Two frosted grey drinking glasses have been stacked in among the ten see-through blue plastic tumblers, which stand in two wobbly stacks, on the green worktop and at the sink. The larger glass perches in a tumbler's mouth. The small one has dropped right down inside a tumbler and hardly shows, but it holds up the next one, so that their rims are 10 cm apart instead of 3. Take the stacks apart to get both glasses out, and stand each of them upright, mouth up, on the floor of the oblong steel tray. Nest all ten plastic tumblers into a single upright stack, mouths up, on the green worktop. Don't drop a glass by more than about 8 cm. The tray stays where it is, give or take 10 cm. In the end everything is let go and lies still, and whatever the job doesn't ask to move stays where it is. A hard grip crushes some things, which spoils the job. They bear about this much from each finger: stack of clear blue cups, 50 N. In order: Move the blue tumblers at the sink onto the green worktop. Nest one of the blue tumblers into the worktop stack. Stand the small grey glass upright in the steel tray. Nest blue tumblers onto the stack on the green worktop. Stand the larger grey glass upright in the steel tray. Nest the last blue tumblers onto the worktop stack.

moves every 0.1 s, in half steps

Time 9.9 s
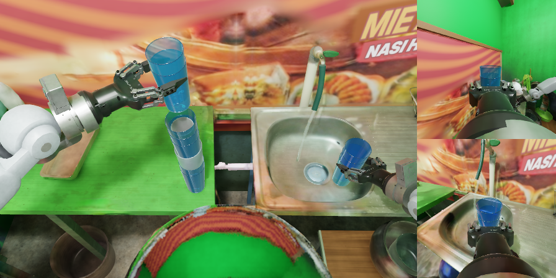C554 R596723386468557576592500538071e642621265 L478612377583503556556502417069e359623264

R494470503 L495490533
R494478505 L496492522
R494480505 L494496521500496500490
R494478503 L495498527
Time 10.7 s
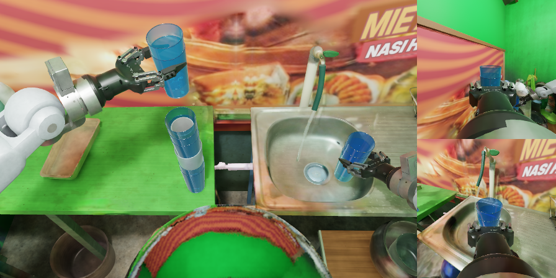C554 R595715387468557576592500538071e643622258 L477612388581504558558502418069e361616271

R494472505 L495496533500498498490
R494470503 L495496533498496498490
R494478503 L494496523
R492480503 L496498520
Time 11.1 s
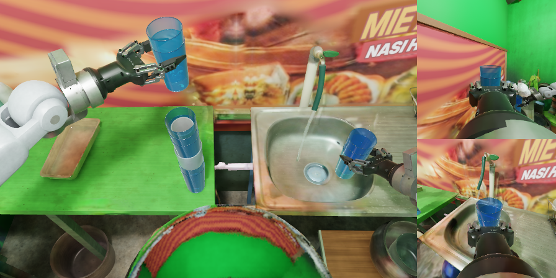C554 R595712387468556576592500538071e643623255 L477612393581504559559501419069e362613275

R490478503 L497502526
R488472505 L495502531500498500490
R488472505 L493502533
R490472505502498500490 L495500533
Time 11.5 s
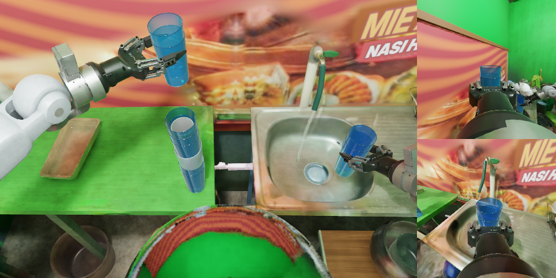C554 R594708387468557576592500538071e643623254 L476613398580504560560501420069e364611278

R490472505 L495502533500496500490
R490472505 L493502533
R488472503 L495502531
R492480503 L494500521
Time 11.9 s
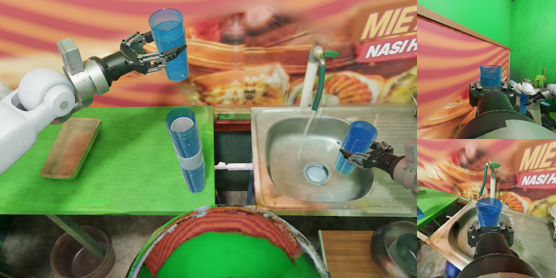C554 R593704387468557576592500539071e644624252 L476614404579505561561501421069e365608282

R488480505502498502490 L494504519
R486480505 L496510520500498500490
R484476506500496500490 L496516524
R484476506 L496514524500496500490
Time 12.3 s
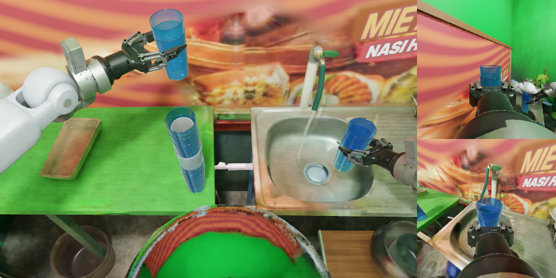C554 R591701388467557575592500540071e644624252 L475617408579505562562501421069e366607285

R483474508 L497516526
R480476506 L496516524
R482476506 L494516525500496500490
R482476506502498502490 L495514527
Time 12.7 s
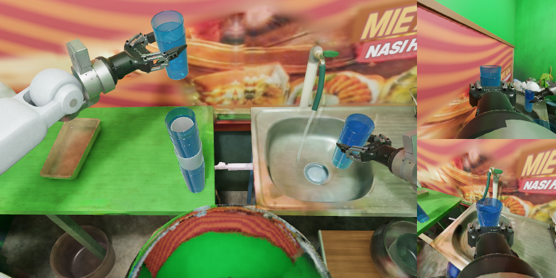C554 R589697389467557575591500540071e644623252 L475621413577505563563501423069e368607288

R486482505 L500506516
R486486505 L497510512
R482484506500496500490 L497516510
R478480506 L497526512498498500490
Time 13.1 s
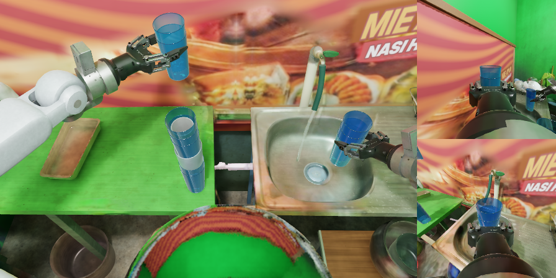C554 R587695389466557575591500542071e643623253 L475625415577505564564501423069e369607290

R479478508 L497526512
R478480506 L497522512500496500490
R478480506502496500490 L497524514
R478480506 L499524512
